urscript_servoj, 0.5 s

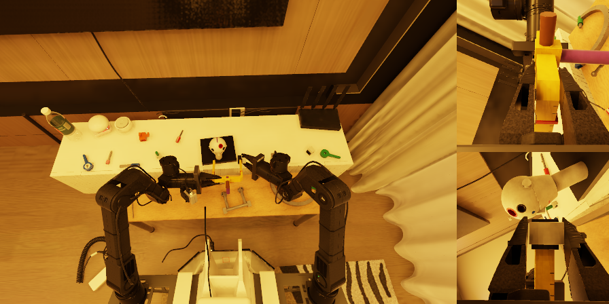R joints 24 104 -42 -63 20 90, 424 -82 134, 63 71 -33, -46 -1 -89, 28. L joints -27 105 -42 -63 -63 92, 321 26 185, 1 -100 2, -45 -2 -89, 18. Camera 34 -14 982, 45 0 -89, -1 -100 0
servoj([0.4183, 1.8198, -0.7303, -1.1066, 0.3538, 1.5679]) # right
rq_move(184) # right
servoj([-0.4654, 1.8313, -0.7269, -1.1063, -1.1056, 1.6024]) # left
rq_move(210) # left

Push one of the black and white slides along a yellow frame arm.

servoj([0.4651, 1.7539, -0.6062, -1.1757, 0.3262, 1.5822]) # right
rq_move(193) # right
servoj([-0.4585, 1.8310, -0.7262, -1.1054, -1.0872, 1.6018]) # left
rq_move(255) # left
